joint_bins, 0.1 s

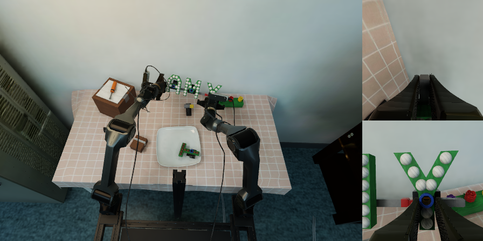R joints 27 115 -67 61 -41 -38, 522 -174 157, 94 -17 -30, -20 -98 -6, 20. L joints -17 131 -112 -1 21 -93, 611 92 151, 75 -24 -61, 59 -17 79, 12. Camera -190 -1 1019, 54 -1 -84, 1 -100 2

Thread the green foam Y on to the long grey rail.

130 130 125 131 127 125 48 128 128 128 128 128 128 0
